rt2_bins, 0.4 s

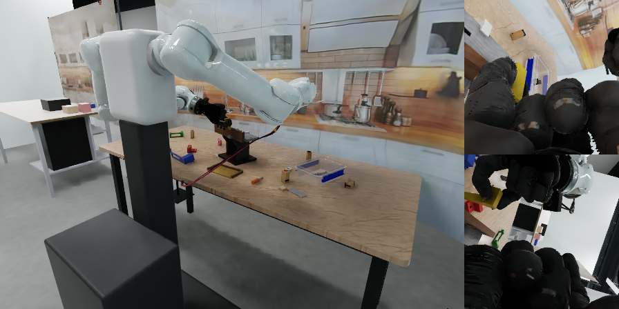R 432 -108 353, -70 69 17, -60 -71 38, 60, tips -26 -114 197, -25 -189 196, 6 -121 123, 17 -127 123, 27 -118 106. L 420 -28 214, 83 -27 -49, -32 -95 -1, 11, tips 3 124 193, -7 150 197, 3 115 136, 20 117 137, 34 114 113. Camera -528 -766 485, 75 57 -34, 60 -80 0

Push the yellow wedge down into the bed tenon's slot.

0 128 128 128 128 128 128 87 128 128 128 128 128 128 128 128 128 128 128 128 128 128 128 131 128 118 127 128 128 255 128 128 128 128 128 128 128 128 128 128 128 128 128 128 128
